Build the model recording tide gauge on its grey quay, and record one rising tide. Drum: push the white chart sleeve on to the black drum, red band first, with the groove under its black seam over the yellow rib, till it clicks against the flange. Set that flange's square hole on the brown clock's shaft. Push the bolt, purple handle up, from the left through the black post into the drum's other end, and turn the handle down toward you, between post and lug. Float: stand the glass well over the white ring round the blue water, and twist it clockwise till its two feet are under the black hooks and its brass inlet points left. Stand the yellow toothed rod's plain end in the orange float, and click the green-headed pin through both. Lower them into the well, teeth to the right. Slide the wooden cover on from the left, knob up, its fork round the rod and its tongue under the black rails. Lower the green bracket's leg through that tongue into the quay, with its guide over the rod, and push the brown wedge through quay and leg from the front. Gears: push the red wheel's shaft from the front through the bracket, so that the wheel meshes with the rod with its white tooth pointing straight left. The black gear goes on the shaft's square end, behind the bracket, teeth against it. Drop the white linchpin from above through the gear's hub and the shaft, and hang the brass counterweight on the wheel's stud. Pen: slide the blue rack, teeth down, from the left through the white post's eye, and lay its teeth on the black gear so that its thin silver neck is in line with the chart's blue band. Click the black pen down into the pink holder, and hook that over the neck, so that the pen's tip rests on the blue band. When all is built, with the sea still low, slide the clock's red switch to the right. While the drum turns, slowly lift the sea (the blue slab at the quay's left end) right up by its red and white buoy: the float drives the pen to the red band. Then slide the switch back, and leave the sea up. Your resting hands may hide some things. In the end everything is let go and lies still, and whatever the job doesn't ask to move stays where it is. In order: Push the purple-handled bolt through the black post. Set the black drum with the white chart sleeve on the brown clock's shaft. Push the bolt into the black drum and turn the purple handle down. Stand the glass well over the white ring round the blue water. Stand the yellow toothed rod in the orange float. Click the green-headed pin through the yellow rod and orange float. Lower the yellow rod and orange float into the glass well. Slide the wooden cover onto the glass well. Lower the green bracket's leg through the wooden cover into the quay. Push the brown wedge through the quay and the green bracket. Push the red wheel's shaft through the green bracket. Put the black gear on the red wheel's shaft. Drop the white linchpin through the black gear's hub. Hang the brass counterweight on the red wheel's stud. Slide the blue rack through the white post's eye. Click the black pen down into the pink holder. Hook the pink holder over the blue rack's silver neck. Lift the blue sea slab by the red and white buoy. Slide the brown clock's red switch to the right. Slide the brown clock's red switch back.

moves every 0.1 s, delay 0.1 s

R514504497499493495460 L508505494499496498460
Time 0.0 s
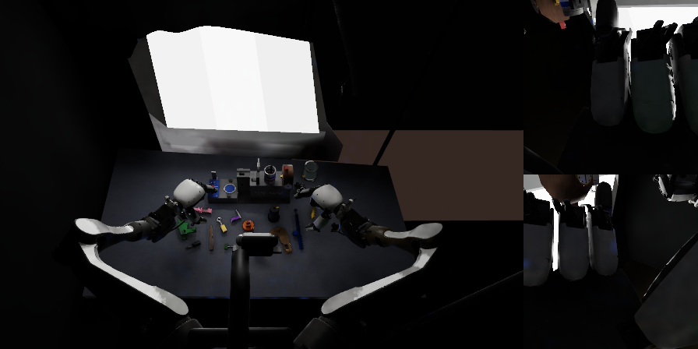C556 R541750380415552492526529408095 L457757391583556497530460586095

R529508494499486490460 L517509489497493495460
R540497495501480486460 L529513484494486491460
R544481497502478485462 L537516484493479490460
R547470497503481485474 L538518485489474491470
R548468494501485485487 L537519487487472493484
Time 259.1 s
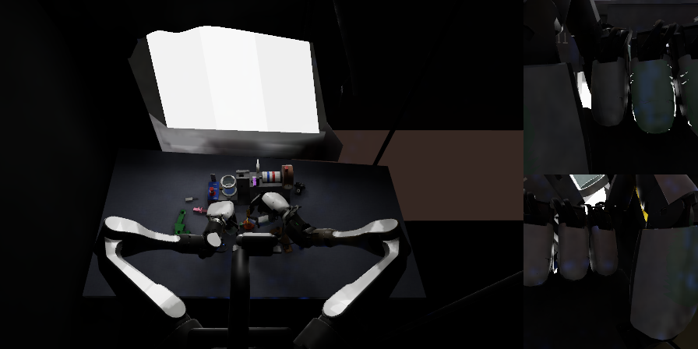C556 R493762382403520485517509402009 L481779381575563518475502597001

R502511494498498496496 L504500502500500500524
R502512495498498496496 L507500502500500500514
R502511494498498496496 L509500502500500499509
R502511494498499496496 L510500501500500499507
R502512494497499496496 L509500501500500500506
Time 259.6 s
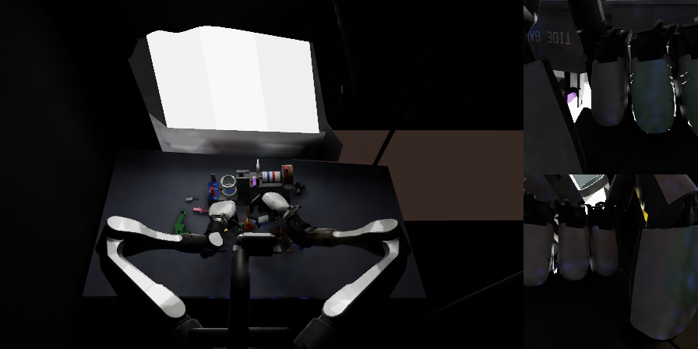C556 R493762382403520485517509402009 L483780382575563518475502597022

R502511494497498496496 L510500501500500500505
R502511494498498496496 L507499501
R502511494498498496496 L505500500500501499494
R502512494497498497496 L502500500500500500494
R502512494497499497496 L501500500500500500477
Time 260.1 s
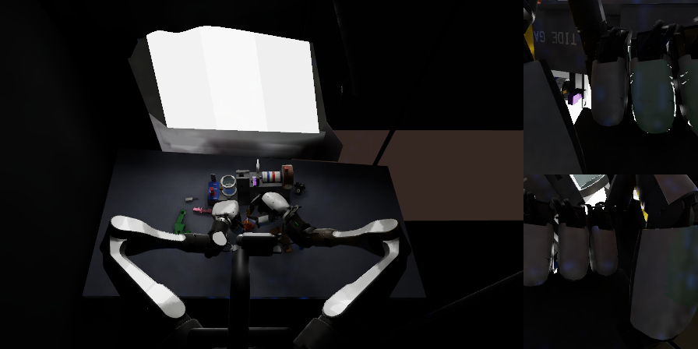C556 R493762382403520485517509402009 L486780382575563519475502597023

R502511494498499496496 L502500500500500500478
R502511494498498496496 L502500500499500500485
R502511494498498496496 L502500500500500500485
R502511494497499496496 L502500500500500499485
R502512494497499496496 L501500500
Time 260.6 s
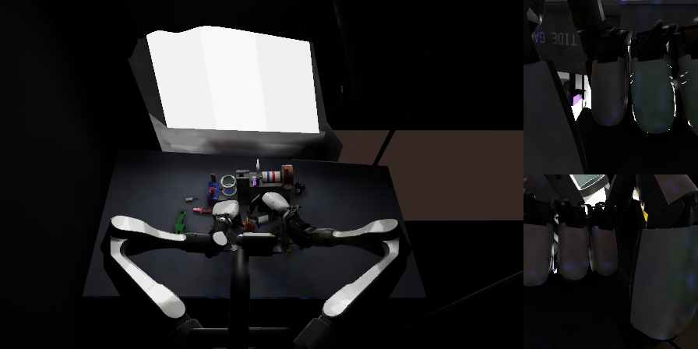C556 R493762382403520485517509402008 L486780382575564519474502597019

R502511494498498496496
R502511494498498496496
R502511494498498496496
R502511494497498497496
R502512494497498497496 L498498500
R502512495498499496496 L495496500
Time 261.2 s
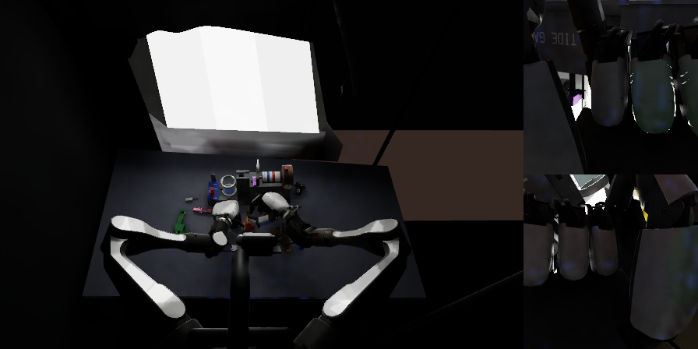C556 R493762382403520485517509402008 L486780382575563519474502597019

R502511494498499496496 L496496500
R502511494498499496496 L498497499
R502511494497498496496 L499497499
R502511494497498496496 L499498499
R502511494498498496496 L499498499
R502511494498498496496 L499498499
R502511494497499496496
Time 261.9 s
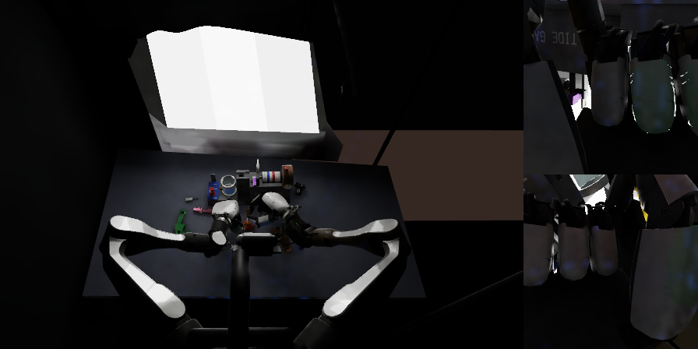C556 R493762382403520485517509402008 L485779382576563518475503597019

R502511494497499497496
R502511494498498496496
R502512494498498496496
R502511494498498497496
R502511495497499497496
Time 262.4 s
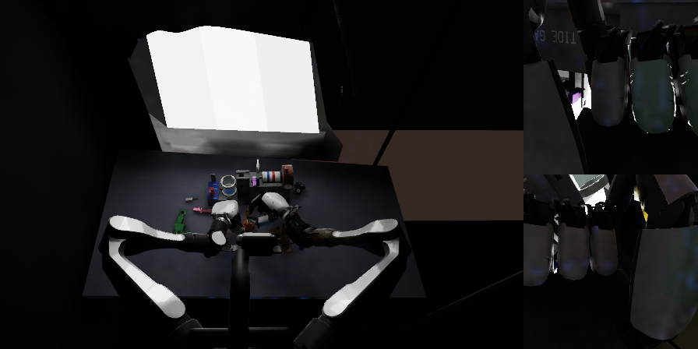C556 R493762382403520485517509402008 L485779382576563518475503597019

R502511495497499496496
R502511495498499496496
R502511494498498496496
R502511494498498496496
R502511494498498496496 L503501499
R502511495498499496496 L506501499
R502511495498499496496 L506501499
